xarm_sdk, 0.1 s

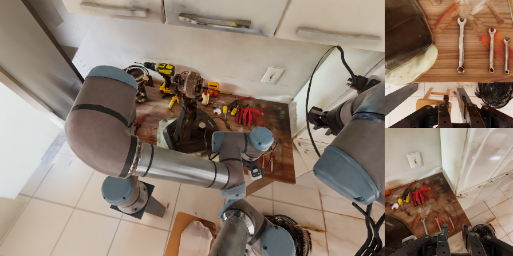R 310 -296 497, 43 -19 -88, -35 -94 3, 27. L 276 -147 118, 1 1 -100, 9 -100 -1, 24. Camera -42 -6 911, 49 15 -86, 31 -95 1
right.set_servo_cartesian([310.2, -296.4, 497.4, 178.0, -27.9, -19.5])
right.set_gripper_position(263)
left.set_servo_cartesian([276.0, -147.0, 118.0, -179.6, -0.6, 5.3])
left.set_gripper_position(234)

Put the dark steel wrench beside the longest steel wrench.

right.set_servo_cartesian([310.2, -296.4, 497.3, 177.9, -27.9, -19.4])
right.set_gripper_position(268)
left.set_servo_cartesian([227.2, -42.7, 130.9, -179.8, -0.6, 5.3])
left.set_gripper_position(230)
